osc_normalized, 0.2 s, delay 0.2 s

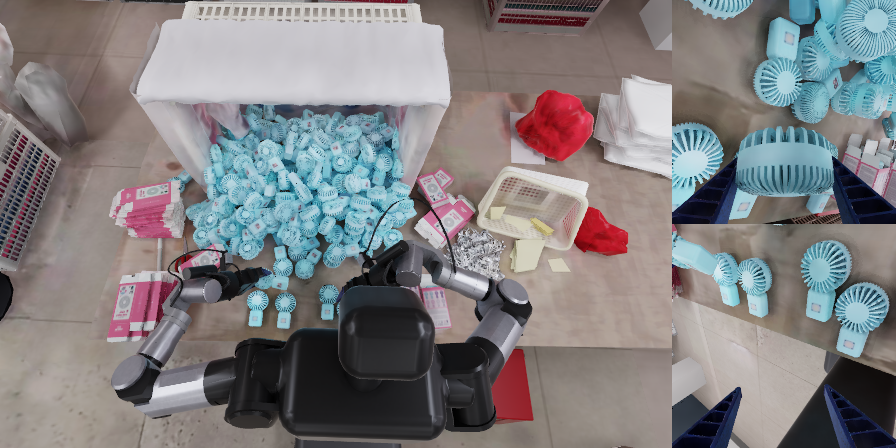R 227 17 224, -15 58 -80, 3 -80 -59, 70. L 314 311 147, 41 -45 -80, 39 -70 60, 71. Camera -8 58 1348, 41 0 -91, 2 -100 1

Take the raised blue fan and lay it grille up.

[0.013, 0.016, 0.055, 0.087, 0.046, 0.025, -0.35, -0.020, -0.140, 0.123, -0.083, -0.096, -0.088, 0.42]
